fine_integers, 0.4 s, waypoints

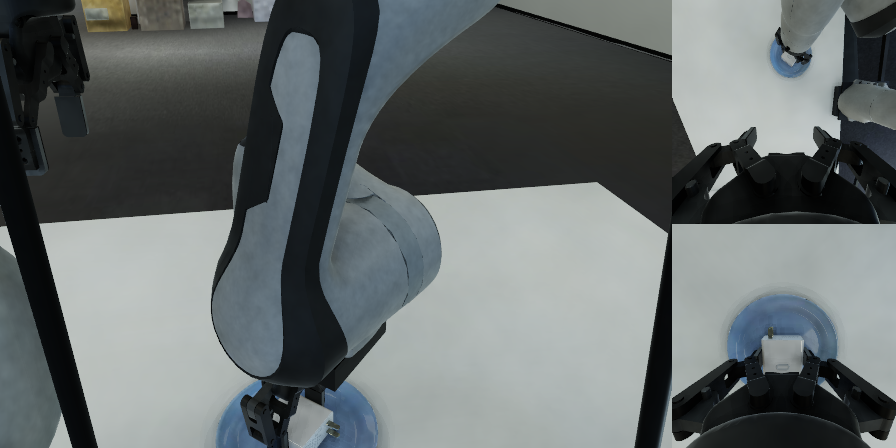R 279 51 23, 0 0 -100, -80 60 0, 56. L 324 245 330, -3 1 -100, -100 2 3, 85. Camera -131 41 499, 87 -7 -49, -8 -100 0
27876,5080,2343,-13971,28123,-19,5647,32376,24543,32978,21897,-22411,-444,8496

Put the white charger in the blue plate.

27816,5017,2827,-13988,28161,40,8454,32372,24543,32974,21896,-22410,-445,8498
